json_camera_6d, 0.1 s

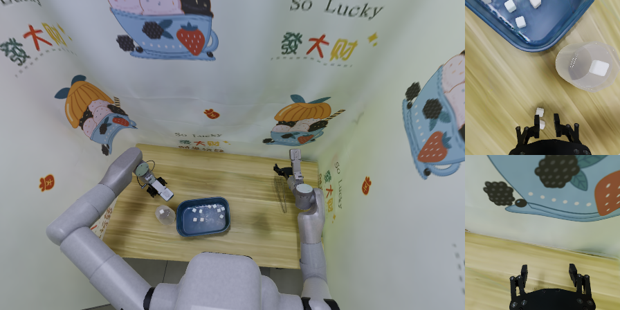R 246 51 1142, -9 -43 90, 99 -10 6, 70. L -346 170 1153, 12 52 84, -63 70 -34, 25. Camera 1181, 0 -46 -89
{"right": {"position": [0.246, 0.051, 1.142], "rotation": [-0.062, -0.897, -0.437, 0.994, -0.095, 0.056], "gripper": 0.070}, "left": {"position": [-0.346, 0.170, 1.153], "rotation": [0.768, 0.489, -0.414, -0.630, 0.697, -0.343], "gripper": 0.025}}

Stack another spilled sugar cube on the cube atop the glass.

{"right": {"position": [0.246, 0.051, 1.142], "rotation": [-0.062, -0.897, -0.437, 0.994, -0.095, 0.056], "gripper": 0.070}, "left": {"position": [-0.350, 0.167, 1.164], "rotation": [0.721, 0.540, -0.434, -0.684, 0.652, -0.327], "gripper": 0.025}}
